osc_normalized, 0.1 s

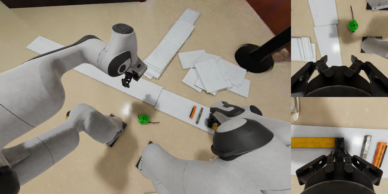R 466 -465 30, -7 0 -100, -18 98 1, 30. L 316 192 288, -6 1 -100, -100 1 6, 85. Camera 113 -41 830, 28 18 -94, 54 -84 0

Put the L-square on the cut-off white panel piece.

[0.000, 0.000, 0.000, 0.000, 0.000, 0.000, 1.00, 0.000, 0.000, 0.000, 0.000, 0.000, 0.000, -1.00]
